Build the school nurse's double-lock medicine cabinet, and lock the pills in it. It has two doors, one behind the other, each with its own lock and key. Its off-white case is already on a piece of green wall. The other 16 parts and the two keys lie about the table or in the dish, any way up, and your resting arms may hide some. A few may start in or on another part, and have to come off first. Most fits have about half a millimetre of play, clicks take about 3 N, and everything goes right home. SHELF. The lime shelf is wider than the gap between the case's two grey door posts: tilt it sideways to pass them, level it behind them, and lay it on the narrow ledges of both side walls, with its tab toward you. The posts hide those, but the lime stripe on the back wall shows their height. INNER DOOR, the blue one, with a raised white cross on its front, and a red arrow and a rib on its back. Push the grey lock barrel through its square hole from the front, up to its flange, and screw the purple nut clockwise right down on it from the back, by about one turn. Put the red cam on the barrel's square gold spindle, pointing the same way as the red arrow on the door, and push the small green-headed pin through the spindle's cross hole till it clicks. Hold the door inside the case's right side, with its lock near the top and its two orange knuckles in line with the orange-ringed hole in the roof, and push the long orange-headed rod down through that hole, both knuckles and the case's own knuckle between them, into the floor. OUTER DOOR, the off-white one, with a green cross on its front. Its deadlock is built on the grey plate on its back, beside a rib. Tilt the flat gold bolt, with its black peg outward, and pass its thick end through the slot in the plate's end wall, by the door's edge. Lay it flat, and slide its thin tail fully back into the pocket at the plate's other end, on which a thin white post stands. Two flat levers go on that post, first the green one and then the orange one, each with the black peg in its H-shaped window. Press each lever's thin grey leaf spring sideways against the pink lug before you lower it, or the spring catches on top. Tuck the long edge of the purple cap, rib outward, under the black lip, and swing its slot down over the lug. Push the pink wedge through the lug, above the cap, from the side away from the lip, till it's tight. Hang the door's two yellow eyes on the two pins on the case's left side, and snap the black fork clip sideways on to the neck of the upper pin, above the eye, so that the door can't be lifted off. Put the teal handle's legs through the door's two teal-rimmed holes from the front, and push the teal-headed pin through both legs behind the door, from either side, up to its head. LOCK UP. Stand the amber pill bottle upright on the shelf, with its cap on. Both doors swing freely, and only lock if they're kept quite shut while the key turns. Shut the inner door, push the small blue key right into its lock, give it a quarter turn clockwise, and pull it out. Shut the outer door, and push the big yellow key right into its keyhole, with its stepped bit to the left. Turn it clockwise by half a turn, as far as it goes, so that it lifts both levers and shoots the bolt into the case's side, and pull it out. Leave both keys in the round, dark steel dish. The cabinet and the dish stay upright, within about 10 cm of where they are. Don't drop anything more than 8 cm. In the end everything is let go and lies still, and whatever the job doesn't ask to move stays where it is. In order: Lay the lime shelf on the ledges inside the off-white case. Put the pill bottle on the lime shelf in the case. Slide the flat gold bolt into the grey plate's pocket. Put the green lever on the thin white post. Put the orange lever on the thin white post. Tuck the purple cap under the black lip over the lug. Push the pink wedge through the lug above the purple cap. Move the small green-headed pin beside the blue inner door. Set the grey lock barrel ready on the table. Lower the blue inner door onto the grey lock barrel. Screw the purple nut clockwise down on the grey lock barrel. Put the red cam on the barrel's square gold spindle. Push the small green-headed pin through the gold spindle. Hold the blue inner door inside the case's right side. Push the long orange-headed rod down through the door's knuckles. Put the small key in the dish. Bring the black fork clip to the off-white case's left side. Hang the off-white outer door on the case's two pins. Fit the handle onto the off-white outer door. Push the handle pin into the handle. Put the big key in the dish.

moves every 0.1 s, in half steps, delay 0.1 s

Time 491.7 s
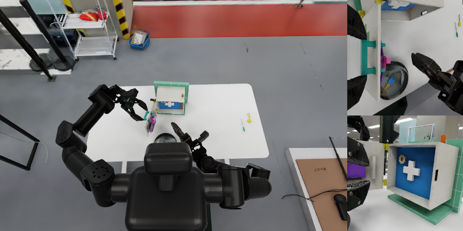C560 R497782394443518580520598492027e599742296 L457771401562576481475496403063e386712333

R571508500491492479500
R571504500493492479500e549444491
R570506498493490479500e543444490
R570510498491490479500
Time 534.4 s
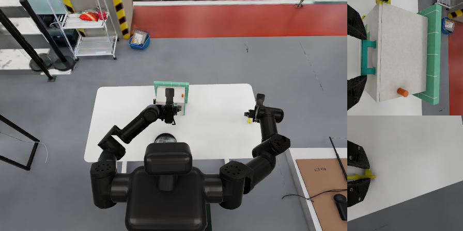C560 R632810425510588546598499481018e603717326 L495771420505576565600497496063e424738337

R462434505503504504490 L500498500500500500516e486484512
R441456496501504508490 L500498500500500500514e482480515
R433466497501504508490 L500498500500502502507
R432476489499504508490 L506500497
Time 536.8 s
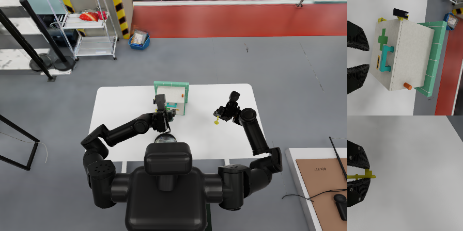C560 R569789410494593536589521459018e602732312 L493761404517573567597478500025e405732334

R455484494499504506490 L493506477498496488500
R454482492499504506490e506494501 L493506477498496488500
R444478490499508508490e506492501 L492504473500496484500e464494475
R431478485499506508490 L489508465499496482500e457494468
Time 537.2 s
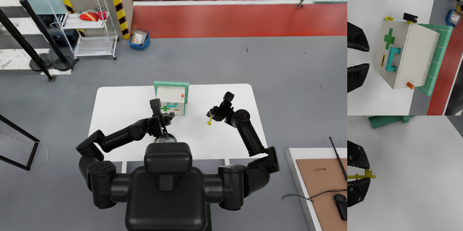C560 R557786407490594534586525455018e600734312 L492761400523570568595467502023e400734328

R456484492499502506490 L494508475499498490500
R453484492499502506490 L494510473497498490500
R444480490499508506490e499496508 L492504471498496484500
R425476484499506510490e499494510 L489508465499494480500
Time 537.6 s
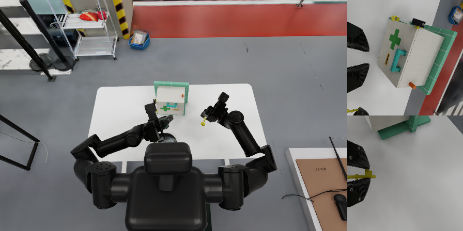C560 R546784405487594532583528452018e598736313 L491761395528567569591458503023e394735322

R458482492 L495506477498496488500
R456484492499504506490 L494510473496498488500
R442480490497508508490e492498515 L492504471498496482500
R425478484497506510490e491496519 L487510463498496482500
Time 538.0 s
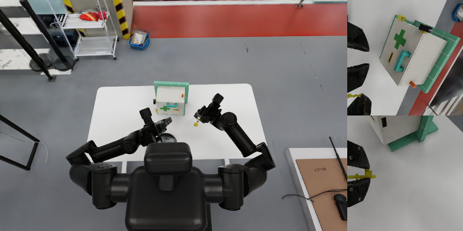C560 R535782402484594531580531448018e596736315 L490761390533563571586449505023e389736315

R458482492 L495506477498498488500
R456484490499504506490 L493508477498496488500
R442480488497508508490e489498520 L492502473500496484500
R425478482497506510490e485494524 L491510463498496482500
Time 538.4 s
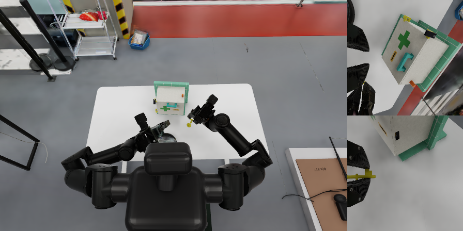C560 R524780399480593530576534444018e594736317 L488761386538558572580440506023e385735308

R456482492 L492508475496496488500
R456484490499502504490 L492510473496498488500
R444480490499506508490 L492504471498496482500
R431476485499506510490e482494527 L489510465496496482500
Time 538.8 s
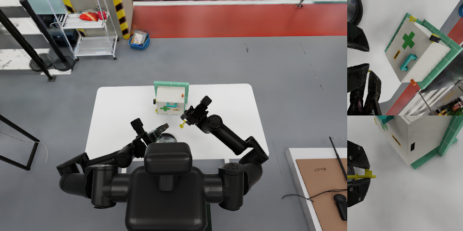C560 R513777397477593529573536441018e591736321 L487761381542553573573432507023e381734301

R456484490499504506490e500478526 L494508475496498488500
R467484495501502504490 L493508479497496490500
R469488494499504504490 L493506481498496488500
R464486491499504504490 L493510479497498490500
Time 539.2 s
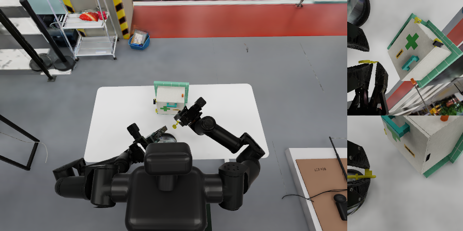C560 R504775394474592528569538439018e588735325 L486761377545549574566426508023e378733296

R473486496e501478524 L494508485497498492500
R477488497501502504490e512468527 L494506489497498494500
R488488500 L494508489497498494500
R487492496498502502490 L495506491497498494500
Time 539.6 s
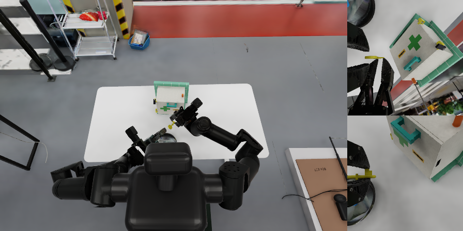C560 R498774393472592528567539437018e586733328 L485761374547547575563423509023e377732293

R486490498 L495506491
R488490500e507472519 L495504491497498496500
R488490500501504504490e511466523 L495504491497498494500
R496490503 L495508493
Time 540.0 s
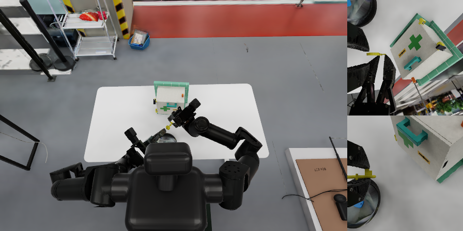C560 R495773392471592527566540436018e586731331 L485761373548545575561421509023e376731291

R498494500 L495506497
R502494502 L495506497
R502494502 L495506497
R503494504e505490505 L495506497
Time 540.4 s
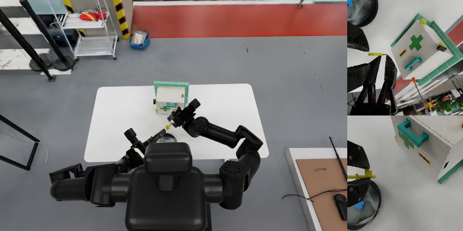C560 R494773392470592527566540436018e587729332 L485762372548546575560421510023e376730291

R500496502e503490506
R502498502
hold
hold
